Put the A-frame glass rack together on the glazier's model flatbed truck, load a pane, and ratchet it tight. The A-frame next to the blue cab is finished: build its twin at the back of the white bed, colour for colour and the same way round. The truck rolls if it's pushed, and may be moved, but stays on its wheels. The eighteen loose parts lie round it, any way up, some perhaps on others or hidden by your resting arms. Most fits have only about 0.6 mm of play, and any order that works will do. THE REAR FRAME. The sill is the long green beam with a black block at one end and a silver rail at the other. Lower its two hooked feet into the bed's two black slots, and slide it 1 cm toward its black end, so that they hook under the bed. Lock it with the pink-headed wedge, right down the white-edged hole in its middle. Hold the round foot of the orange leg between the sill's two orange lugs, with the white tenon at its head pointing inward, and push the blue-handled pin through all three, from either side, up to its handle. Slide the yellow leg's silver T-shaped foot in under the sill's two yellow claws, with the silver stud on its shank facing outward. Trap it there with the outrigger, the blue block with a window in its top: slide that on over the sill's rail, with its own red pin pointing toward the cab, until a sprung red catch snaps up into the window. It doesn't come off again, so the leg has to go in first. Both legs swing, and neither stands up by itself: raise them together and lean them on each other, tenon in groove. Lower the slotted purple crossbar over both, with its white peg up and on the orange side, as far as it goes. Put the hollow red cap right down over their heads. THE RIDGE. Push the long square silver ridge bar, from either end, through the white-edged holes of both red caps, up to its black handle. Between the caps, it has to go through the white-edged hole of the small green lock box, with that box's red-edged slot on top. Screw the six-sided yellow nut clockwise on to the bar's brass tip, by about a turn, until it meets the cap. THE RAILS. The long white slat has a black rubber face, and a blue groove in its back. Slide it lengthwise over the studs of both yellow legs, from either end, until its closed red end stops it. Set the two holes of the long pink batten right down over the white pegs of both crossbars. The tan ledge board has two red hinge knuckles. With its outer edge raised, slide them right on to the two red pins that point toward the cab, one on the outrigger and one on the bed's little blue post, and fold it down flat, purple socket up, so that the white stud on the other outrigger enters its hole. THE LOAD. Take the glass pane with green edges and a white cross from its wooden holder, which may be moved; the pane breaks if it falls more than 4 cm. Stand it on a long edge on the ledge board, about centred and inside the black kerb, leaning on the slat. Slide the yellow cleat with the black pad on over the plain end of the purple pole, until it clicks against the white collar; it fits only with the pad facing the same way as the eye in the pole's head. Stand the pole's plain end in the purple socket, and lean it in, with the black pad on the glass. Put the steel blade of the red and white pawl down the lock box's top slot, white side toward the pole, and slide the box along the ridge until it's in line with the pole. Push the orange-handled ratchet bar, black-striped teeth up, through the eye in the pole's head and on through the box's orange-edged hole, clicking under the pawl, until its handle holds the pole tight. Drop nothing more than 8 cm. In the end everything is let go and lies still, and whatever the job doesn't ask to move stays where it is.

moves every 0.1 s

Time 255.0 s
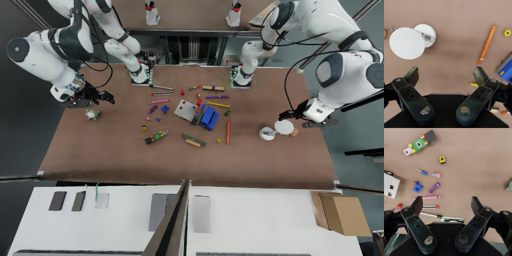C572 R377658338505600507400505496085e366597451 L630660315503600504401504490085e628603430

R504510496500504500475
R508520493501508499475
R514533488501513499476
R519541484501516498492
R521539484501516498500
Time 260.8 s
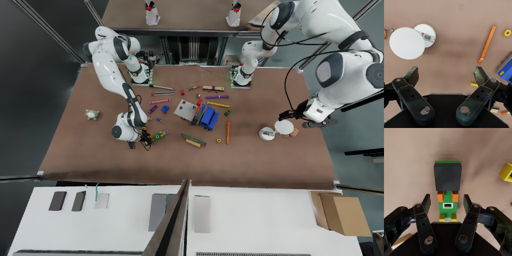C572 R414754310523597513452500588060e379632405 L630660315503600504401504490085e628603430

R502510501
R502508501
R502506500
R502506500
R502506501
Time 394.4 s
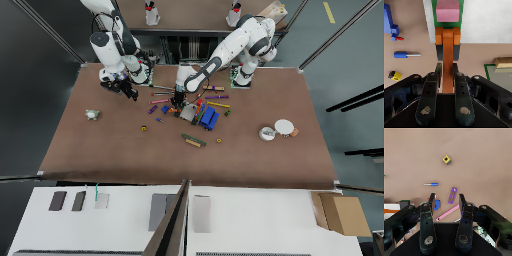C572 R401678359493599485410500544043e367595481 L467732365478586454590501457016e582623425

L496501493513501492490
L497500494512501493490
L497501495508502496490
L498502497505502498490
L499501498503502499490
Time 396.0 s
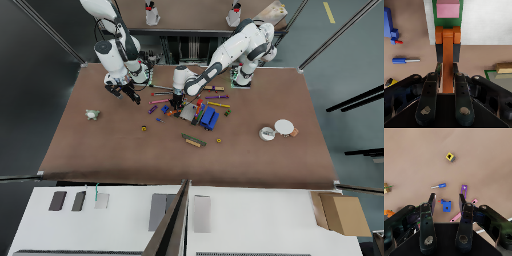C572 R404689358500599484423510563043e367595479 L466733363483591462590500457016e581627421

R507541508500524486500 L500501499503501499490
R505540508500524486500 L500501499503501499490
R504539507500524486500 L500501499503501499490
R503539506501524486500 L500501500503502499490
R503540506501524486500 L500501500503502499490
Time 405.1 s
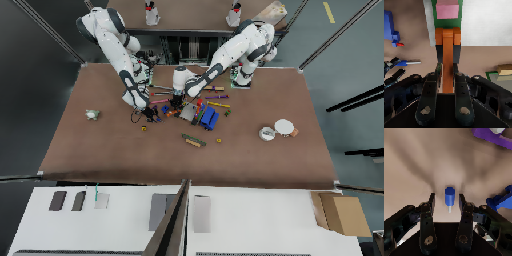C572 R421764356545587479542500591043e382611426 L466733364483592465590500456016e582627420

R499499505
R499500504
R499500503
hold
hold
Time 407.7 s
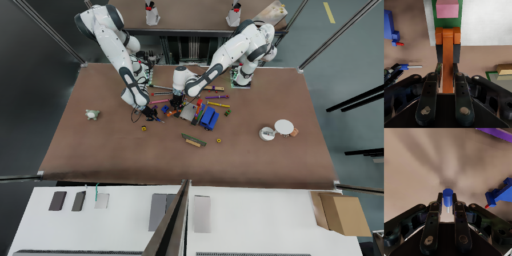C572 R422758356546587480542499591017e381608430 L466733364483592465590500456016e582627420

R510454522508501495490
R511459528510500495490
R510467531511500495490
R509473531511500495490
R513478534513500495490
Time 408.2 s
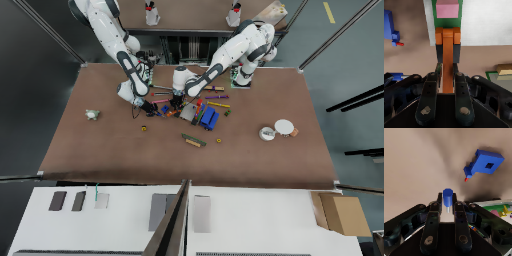C572 R428744363552585489542486590017e377601442 L466733363483592465590500456016e582627420

R517480538515500495490
R518483538515500495490
R520494539515500495490
R521504539515500496490
R517511535513500497490
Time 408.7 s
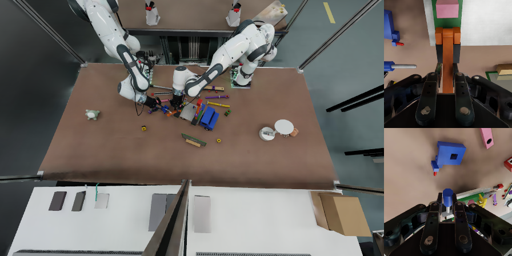C572 R437739375559581504540467585017e376599448 L466733363483592465590500456016e582627420

R518515529512500498490
R518516523511501498490
R519517517510501498490
R519516509507501498490
R519515502505502499490
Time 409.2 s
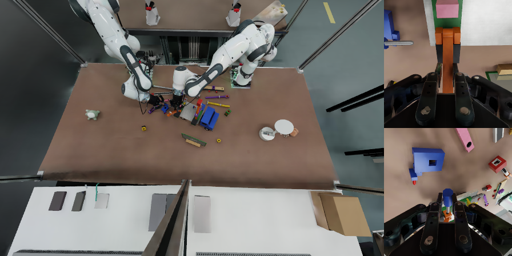C572 R442742384561579512538458582017e377600447 L466733363483592465590500456016e582627420

R519512497504502499490
R519511493503502499490
R518510490502502499490
R517510489
R517510489
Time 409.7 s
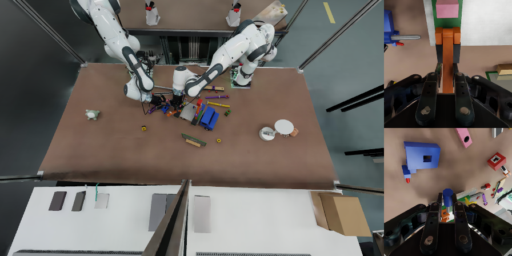C572 R446742384561578513538457582017e378600445 L466733363483592465590500456016e582627420

R515510489502502500490
R513510491502502500490
R510511492502502501490
R508511493
R507511493
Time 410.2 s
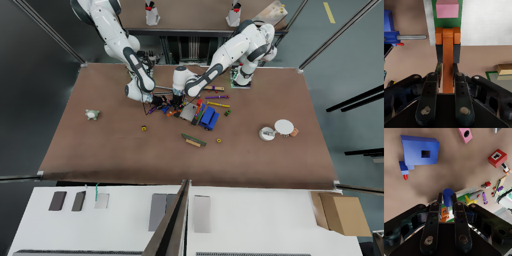C572 R448742383562578513538456582017e379601444 L466733363483592465590500456016e582627420

R506511493
R505510493
R504508495
R502505497
R501501499
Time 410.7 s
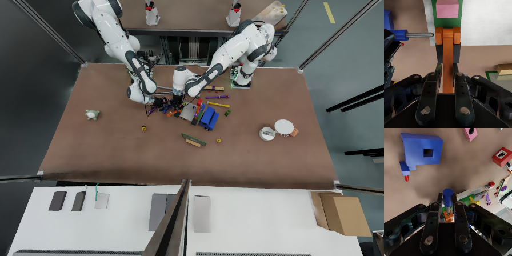C572 R449745381561578514539455580017e381603440 L466733363483592465590500456016e582627420

hold
R499496501
R499496501
R499496501
R499496501
R499496501
R499496501
R499496501
R499496501
R499497502
R499498502
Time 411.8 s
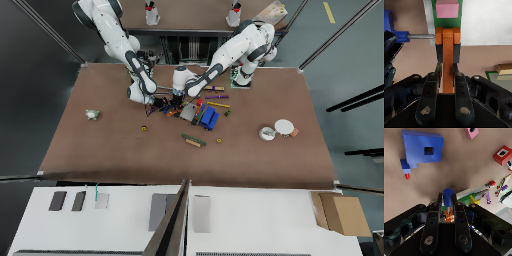C572 R450745380561578513539456581017e381603440 L466733363483592465590500456016e582627420

R498499503
R498500504
R498501504
R498501503
R499500502
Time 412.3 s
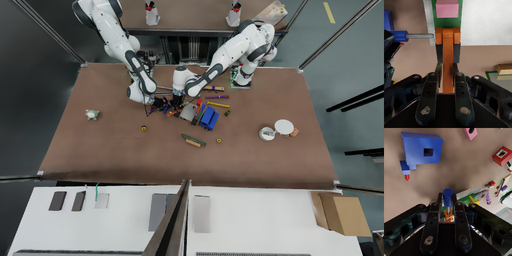C572 R449745381561578513539455580017e380602441 L466733363483592465590500456016e582627420

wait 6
R502500499
R504500497
R504500497
R504500497
R503500497
R503500496
R503500496
R503500496
R502501497
R502502498
R501503499
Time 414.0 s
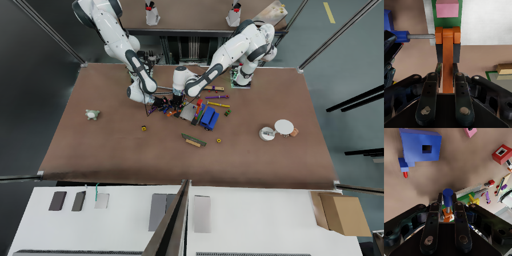C572 R450744381561578513539455580017e380602441 L466733363483592465590500456016e582627420

R500503499
R500503499
R500503499
R500503499
R500503499
R500503499
R500503499
R500503499
R499502499
R499502499
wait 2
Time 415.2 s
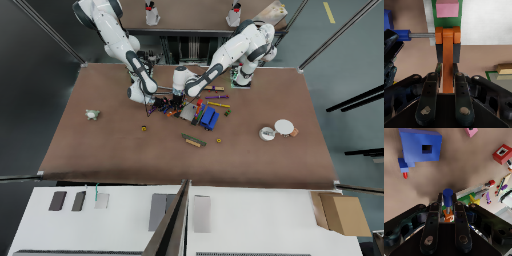C572 R451745380561578514539455580017e381603440 L466733363483592465590500456016e582627420

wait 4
R500499500
R502499499
R504499499
R505500498
R506500498
R507500498
R506501498
R505500498
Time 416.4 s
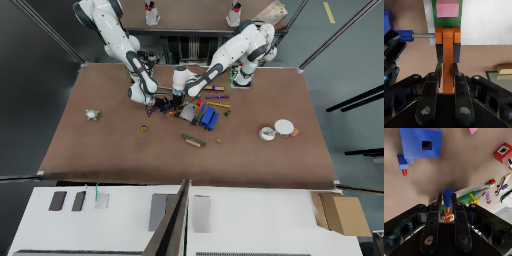C572 R452744380561578514539455581017e381603440 L466733363483592465590500456016e582627420

R503500498
R502500499
R502500499
R502500499
hold
hold
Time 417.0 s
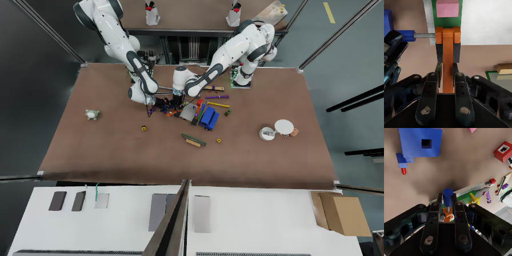C572 R453744380561578514539455580017e381603439 L466733363483592465590500456016e582627420

hold
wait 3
R501501500 L500502501
R501501499 L500503501
R503501499 L499503500
R504500498 L499502499
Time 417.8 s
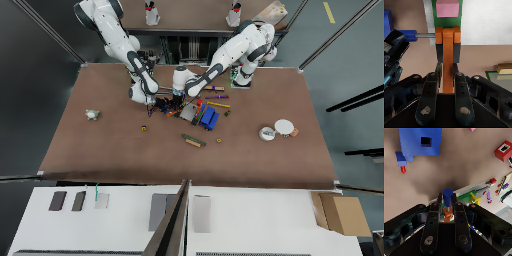C572 R453744379561578513539455580017e382603439 L466733363483592465590500456016e582627420

R505500498 L499502499
R505500498 L498501499
R505500497 L499500499
R506501497 L499499500
R506501496 L499499501
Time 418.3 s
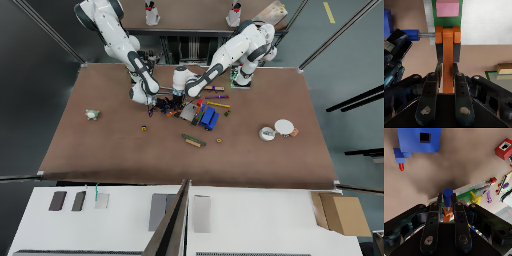C572 R455744379561578514539455580017e382604438 L466733363483592465590500456016e582627420

R507501496 L499500503
R507501496 L499500504
R507501496 L499501504
R507501496 L498502503
R507501496 L498503502
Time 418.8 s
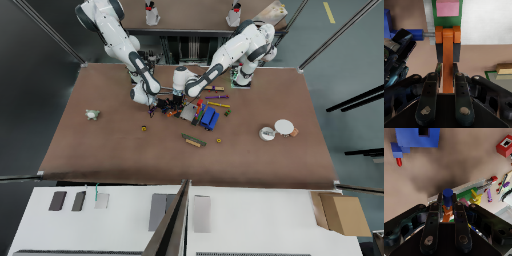C572 R457744378561578514539455580017e383604438 L466733363483592465590500456016e582627420

R507501496 L498502502
R506501497 L497502501
R506501497 L497501501
R506501497 L497500501
R506501497 L498499501
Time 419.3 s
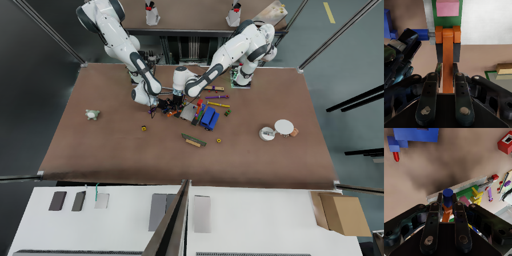C572 R459744377561578514539455580017e384605437 L466733363483592465590500456016e582627420

R506501497 L498499502
R507500496 L498499503
R507500496 L499500504
R508501496 L499501504
R508501496 L499502504
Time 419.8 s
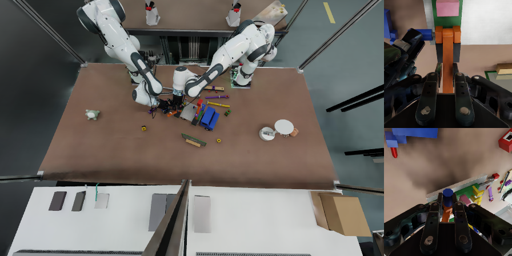C572 R460744376561578514539455580017e384605436 L466733363483592465590500456016e582627420

R508500496 L498501503
R507500496 L498500502
R505500497 L498500502
R504500498 L498500502
R503500498 L497500503
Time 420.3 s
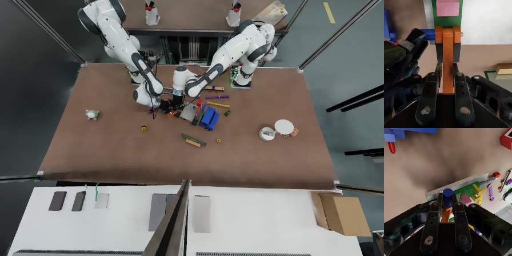C572 R461744375561578514539455580017e385606435 L467733362483592465590499456016e582627420

R503500498 L497500503
R503500498 L497500503
R502500499 L496500503
R502500499 L496500503
R502500499 L496500503
R502500499 L496500503
R502500499 L496500503
R502500499 L496500503
R502500499 L496500503
R502500499 L496500503
R502500499 L497500503
R502500499 L497500503
R502500499 L497500503
R502500499 L497500503
R503500499 L497498501
R503500499 L497496498
R503500499 L497495498
R503500499 L497493496
R503500499 L497491494
R503500499 L497491493
R503500499 L497491493
R503500499 L497490493
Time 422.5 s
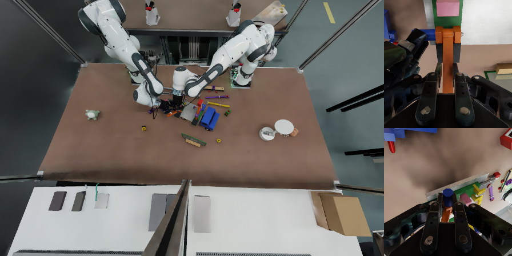C572 R462745375561578514539455580017e385606435 L467733363484592465590499456016e582627420

R503500499 L497490493
R503500499 L497490493
R503500499 L497490493
R503500499 L498490494
R503500500 L498491494
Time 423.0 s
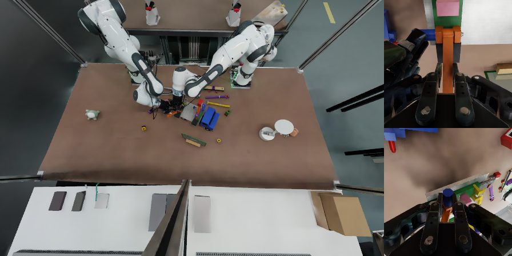C572 R462745375561578513539456581017e385606435 L466733362484592465590499456016e582628419

R503500500 L498491495
R503500500 L498493496
R503500500 L499495498500500501490
R503500500 L500498499
R503500500 L500500501
R503500500
R503500500 L500502499505500498490
R503500500 L499504498509500496490
R503500500 L499504498509500496490
R503500500 L499503498506500498490
R503500500 L500502499504500499490
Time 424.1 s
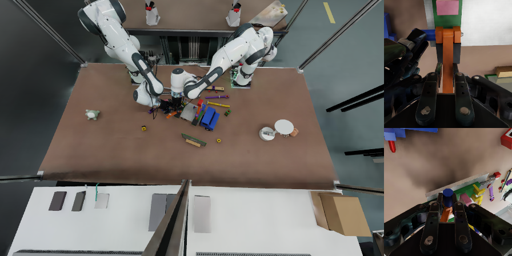C572 R462744375561578513539456581017e385606435 L466734362488595471589498455016e581630418

R503500500 L500502500
R503500500
R503500500
R503500500
R503500500
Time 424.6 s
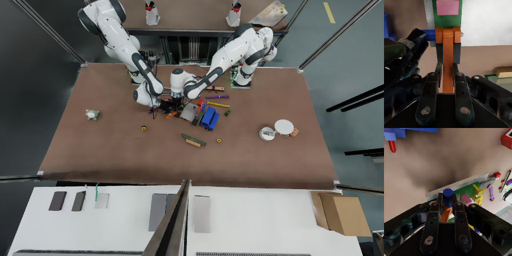C572 R462745375561578513539456581017e385606435 L466734362488595471589498455016e581631417

R503500500 L500502499501500501516
R503500500 L500502499501500501516
R503500500 L500502499501500501516
R503500500 L501503500501500500510
L505507500
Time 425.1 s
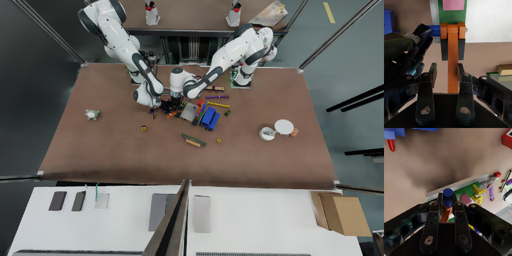C572 R462745375561578514539456581017e385606435 L465732362486595471589499455032e581631418

L506509500
L506508501
L505505501
L504501500
L503498500
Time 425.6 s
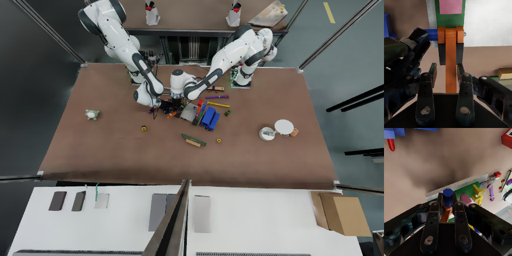C572 R462745375561578514539456581017e385606435 L466735361487595472589499455032e580632417

L502497501
L502497501
L502497501
L502497501
L502498501
L502498501
L502498501
L502498501
L502499501
L503500501
L503500501
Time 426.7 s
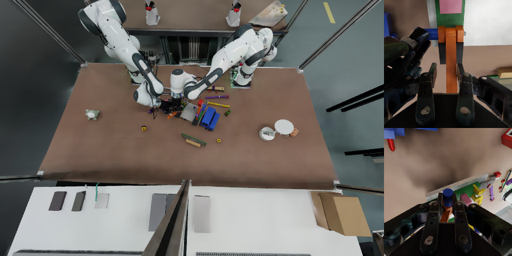C572 R462745375561578514539456581017e385606435 L466734361487595472589499455032e581631417

L502501501
hold
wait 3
R503499500
R506499498
R506499498
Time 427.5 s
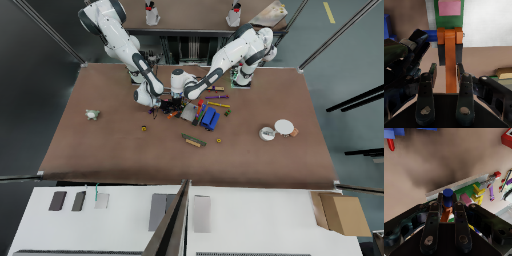C572 R462745375561578513539456580017e385606435 L466734362488595472589498455032e581631417

R505499499
R504499499
hold
hold
hold
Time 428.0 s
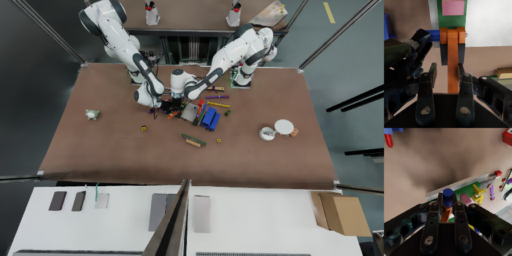C572 R463745374561578513539456580017e386607435 L466734362488595472589498455032e581631417

R501499501500500500516
R501499501500500500516
R501499501500500500516
R500500501500500500508
R496501502
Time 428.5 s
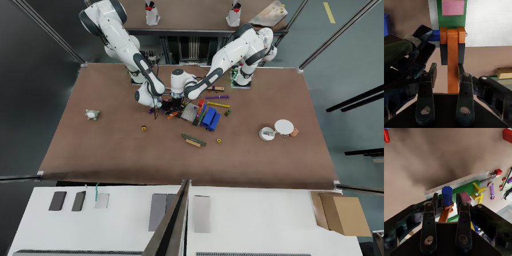C572 R465744374561578513539456580033e386607434 L466734362488595472589498455032e581631417

R496501502
R495501502
R496500502
R496500502
R496500502
R496500502
R496500502
R496500501
R497499501
R498498500
R499498500
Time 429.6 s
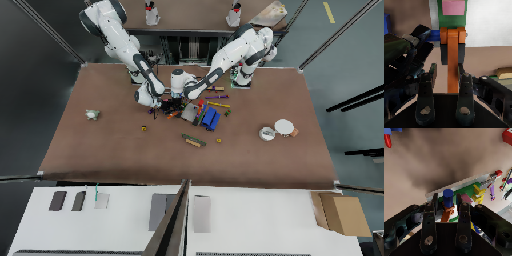C572 R464745374561578513540455580033e386607434 L466734362488595472589499455032e581631417

R500498501
R500498501
R500498501
R500498501
R500498501
R500498501
R500498501
R500498501
R500498501
R500498501
R500498501
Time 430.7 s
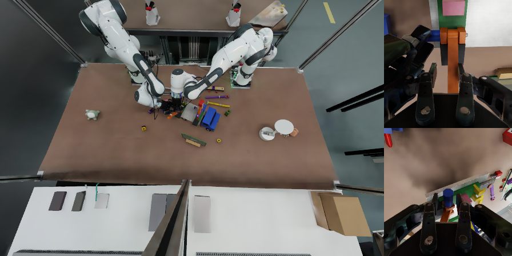C572 R463745374561578513539456581033e386607434 L466734362488595472589498455032e581631417

hold
hold
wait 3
R494491498 L501488502
R487482497 L503477506
R473473505500499501500 L510466511501497501500
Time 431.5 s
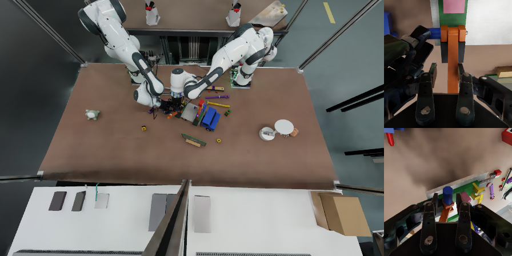C572 R462743374561578513539456581033e384605437 L466732362487595472590499456032e582630418

R461466514499497503500 L519460517502494502500
R455469526498495505500 L524466518503489503506
R456474535498495507500 L528475517504486503506
R459479541498495508500 L528484515505485503505
R471487531499497507500 L522493511504490502500
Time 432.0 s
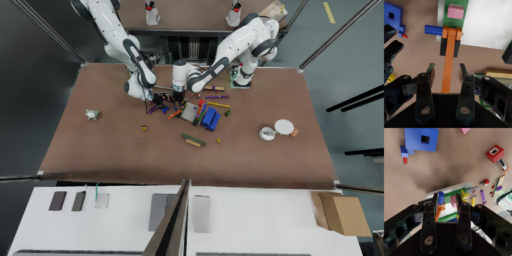C572 R449733382558581513536461585033e377598451 L470720366486595472595505470038e587621423

R471487529499497507500 L519495511504489503500
R470486527498496507500 L517495511505488505500
R466483529498496508500 L518493512505486506500
R462476524498496508500 L520491512505485506500
R459469519497496508500 L521489512505484505500
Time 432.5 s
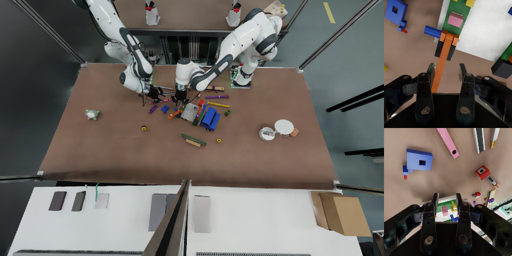C572 R439729392551585513533467588033e371595466 L475719368484595474598513488038e590616425

R458464514497496507500 L522488513505484505500
R459461507497496507500 L521488513505485505500
R459460501497497508500 L521489513505485505500
R460460497496497508500 L521490513505485505500
R471471496497499507500 L517493510503489503500
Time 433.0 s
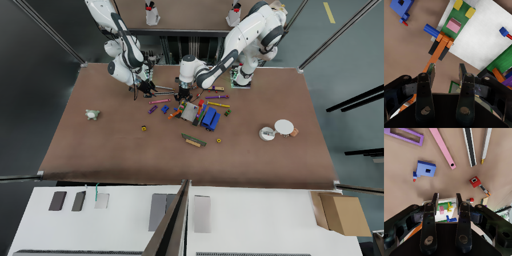C572 R426716395544589513528473592033e365595484 L480715370483596476598520509038e595611429

R472471494498498507500 L517493510503489503500
R470471492498497508500 L516493511504488504500
R465466489498497509500 L518492512505486505500
R473470488498499507500 L515493510503490503500
R473466486498499507500 L516492510503490503500
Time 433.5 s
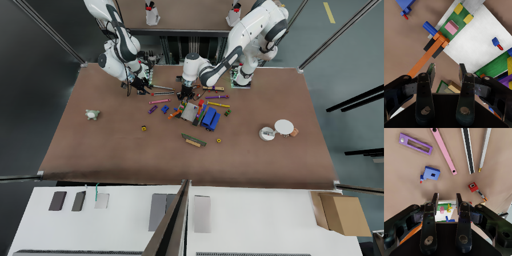C572 R417708395539591512525477594033e363597492 L484713372482596477594523524038e598608433

R471464486498498508500 L516492511504488504500
R466460484498497509500 L517491512505486505500
R473467485498499507500 L515493510503490503500
R471466484498498507500 L516492510503490503500
R468465484498497508500 L516492511504488503500
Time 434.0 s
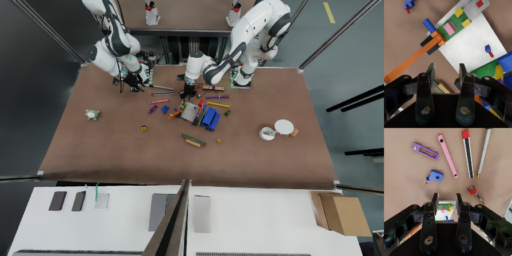C572 R408696392533594512521481596033e363598497 L488710374480596479587527542038e601605437

R464461483498496509500 L518491512504486504500
R466461478497496509500 L521489513505483505500
R470463474497496509500 L524487515506480506500
R473466471497495508500 L527486515506478506500
R474469469498495508500 L528486515506477506500
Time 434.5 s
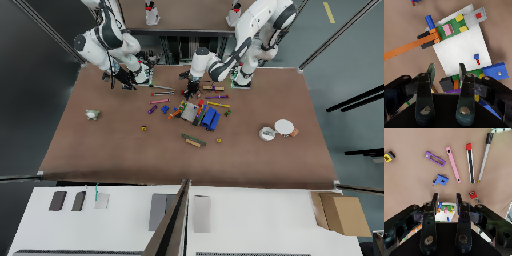C572 R400684388526596509518486597033e363599498 L494706377478596482571529564038e605601444

R481476464499495508500 L529486516507476505500
R487484458500495508500 L529486516507476505500
R493491453501495508500 L528487516507477505500
R497495450501495508500 L528487516507477505500
R502499446501495509500 L529488516507477504500
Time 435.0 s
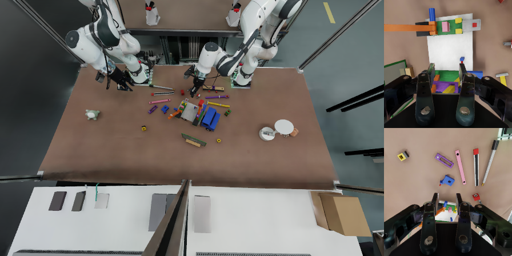C572 R398678379521597508513489599033e364597491 L502700381474595485544525586038e610597455

R506500443501494510500 L529488515507476504500
R507501444500495509500 L530488515508476503500
R507501447500495509500 L530487515508476503500
R504501452500496508500 L531487515509477503500
R503501457500497507500 L530487516509477503500
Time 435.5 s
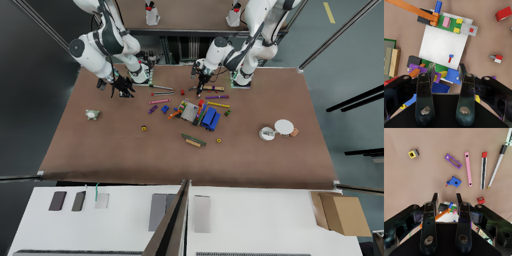C572 R402678367515599509507490599033e367595478 L510695385471595487512517598038e615595467

R500500466500499506500 L531488516509477502500
R498500473500499505500 L530488517509477502500
R496500479500500505500 L529488517510477502500
R496500482500500505500 L529488518510477502500
R496500483500500505500 L529488517510477502500
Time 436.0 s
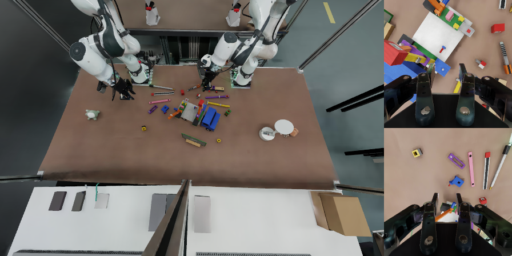C572 R402678364514599509507490599033e367595474 L518691388469594489482506598038e619595477

R496500483500500505500 L529488517510477502500
R498501485500501504500 L529489518511477502500
R500501488 L529490518511477502500
R501501492 L530493517511477502500
R501499497 L531495516511477502500
